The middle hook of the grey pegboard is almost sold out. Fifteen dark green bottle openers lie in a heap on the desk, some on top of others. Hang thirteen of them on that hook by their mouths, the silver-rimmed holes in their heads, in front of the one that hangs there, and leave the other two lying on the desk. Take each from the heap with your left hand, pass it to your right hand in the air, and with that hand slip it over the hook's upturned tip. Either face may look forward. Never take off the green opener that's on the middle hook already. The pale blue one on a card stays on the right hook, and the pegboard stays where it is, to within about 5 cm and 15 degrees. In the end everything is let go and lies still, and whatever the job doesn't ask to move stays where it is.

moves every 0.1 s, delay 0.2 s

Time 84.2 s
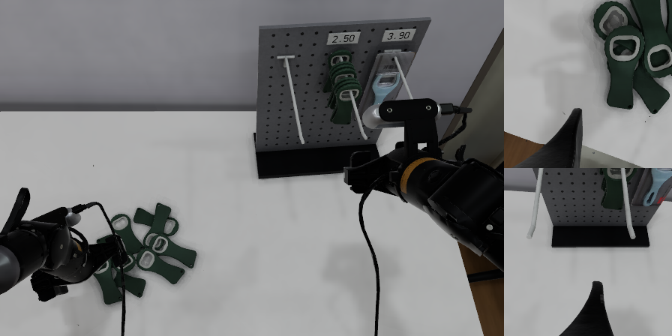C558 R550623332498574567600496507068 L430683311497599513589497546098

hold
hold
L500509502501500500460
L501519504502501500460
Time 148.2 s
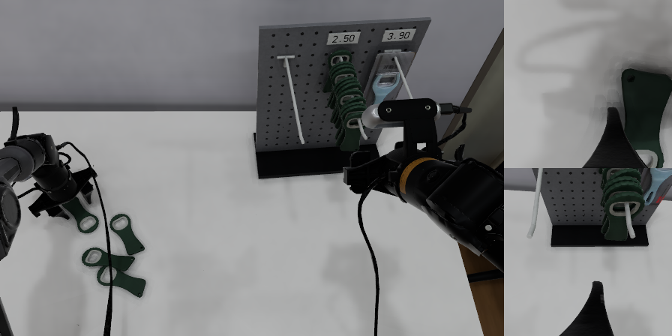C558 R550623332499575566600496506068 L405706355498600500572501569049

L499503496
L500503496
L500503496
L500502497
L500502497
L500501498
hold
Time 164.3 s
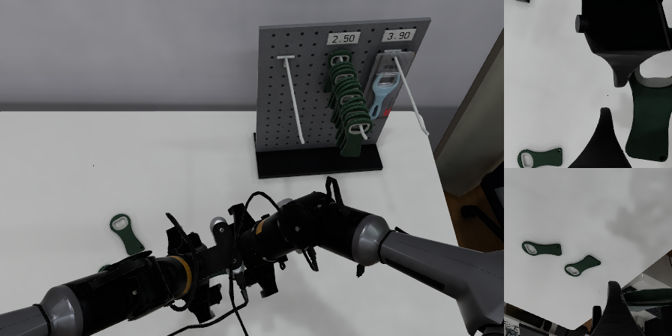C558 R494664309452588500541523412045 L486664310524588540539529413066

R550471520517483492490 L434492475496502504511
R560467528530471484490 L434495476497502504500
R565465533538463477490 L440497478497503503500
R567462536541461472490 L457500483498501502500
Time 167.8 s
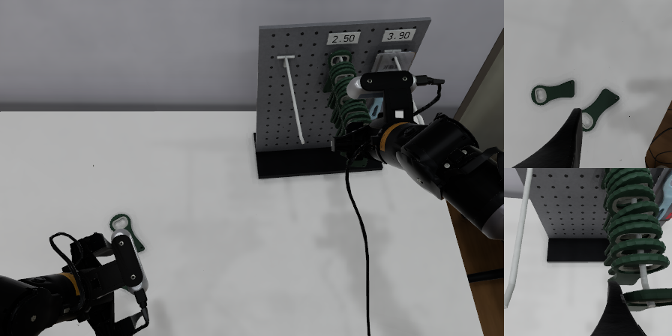C558 R549629349499576565600495507045 L454657301522589540540529413099

R497503511
R497502507
R498501502
hold
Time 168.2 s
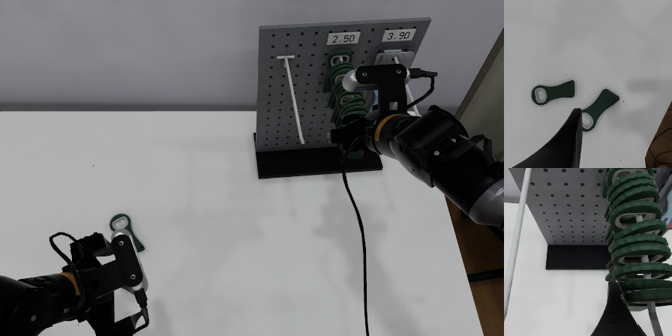C558 R549630354499575566600495507045 L454657301522589540540529413099

hold
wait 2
R499500499500501500514
R499500499500501500514
R499496493501501501519
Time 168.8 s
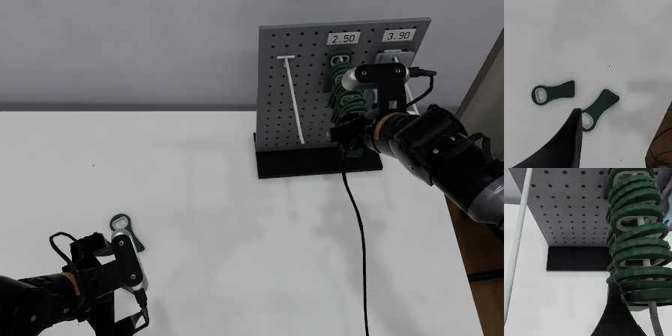C558 R548630354498575566600496507047 L454657301522589540540529413099

R501492488502501500511
R503487471501501500505
R506484455
R508488447
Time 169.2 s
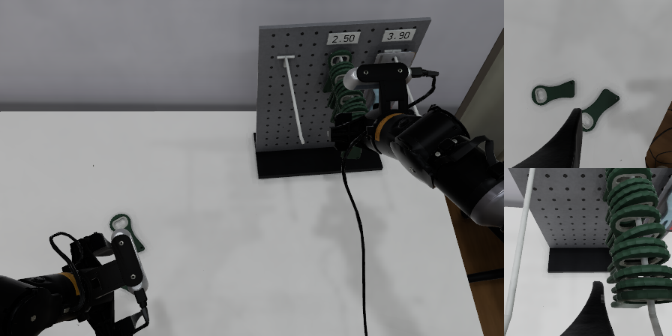C558 R548628353498574567600497506068 L454657301522589540540529413099

R509492445497501499500
R507497460497501498500
R505500474
R504502487
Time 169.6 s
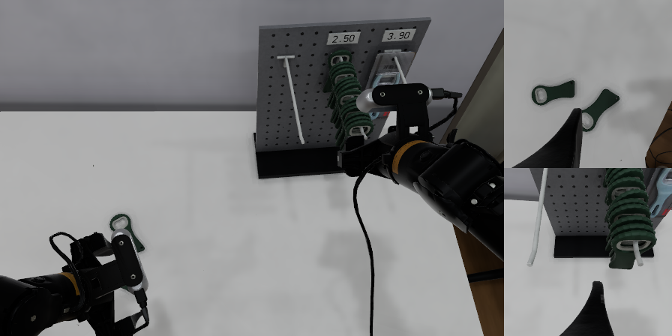C558 R549623337497574568600498507068 L454657301522589540540529413099

R504503492
R504504495
R504504495
R504504496
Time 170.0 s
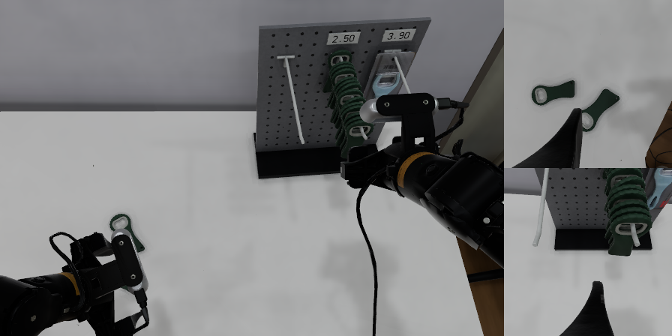C558 R549622334498574567600497507068 L454657301522589540540529413099

R504503496
R503502497
R502501498
hold
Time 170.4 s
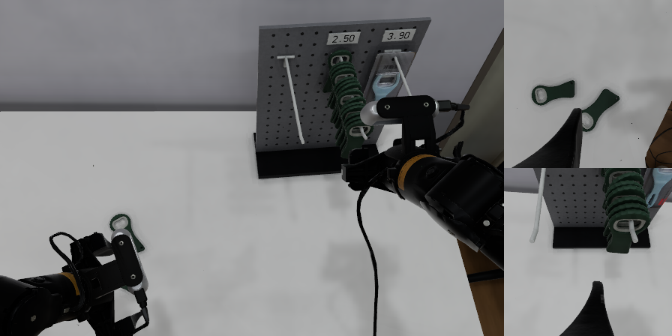C558 R550623333499575567600496506068 L454657301522589540540529413099

hold
hold
hold
hold
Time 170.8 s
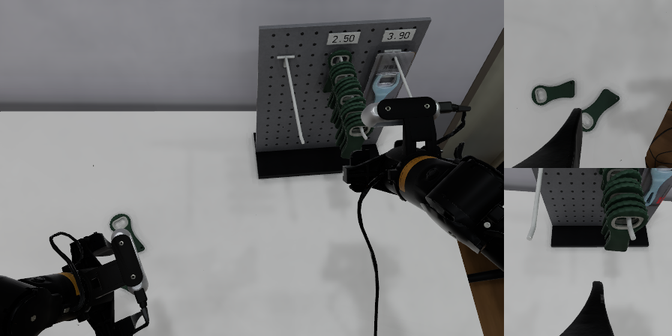C558 R550623333499575566600496506068 L454657301522589540540529413099

hold
hold
hold
hold
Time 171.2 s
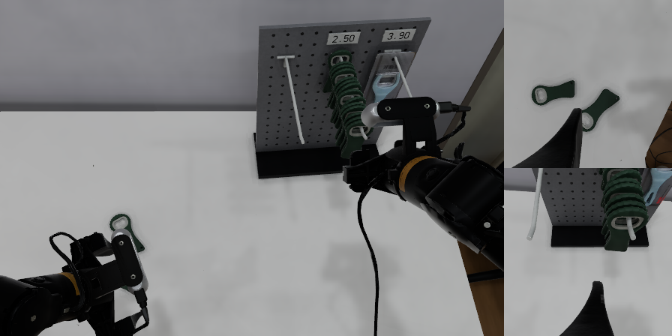C558 R550623333499575566600496506068 L454657301522589540540529413099

hold
hold
hold
hold
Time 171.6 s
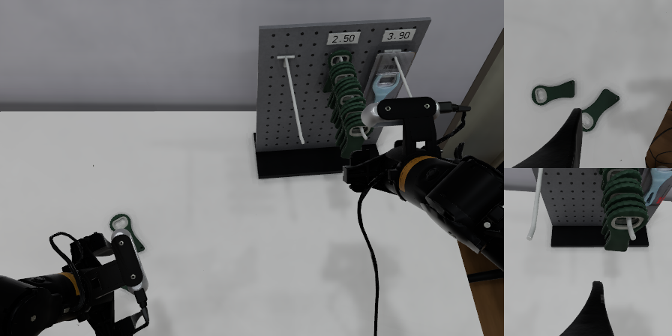C558 R550623333499575566600496506068 L454657301522589540540529413099

hold
hold
hold
hold
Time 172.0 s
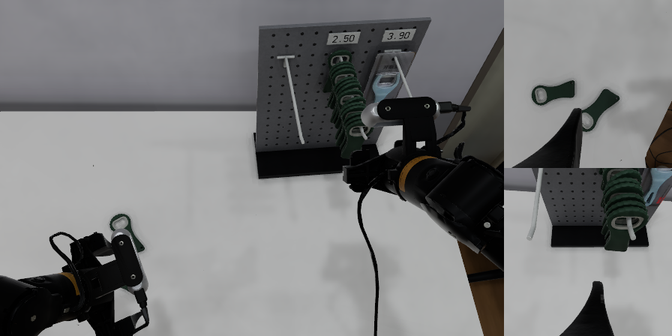C558 R550623333499575566600496506068 L454657301522589540540529413099

done
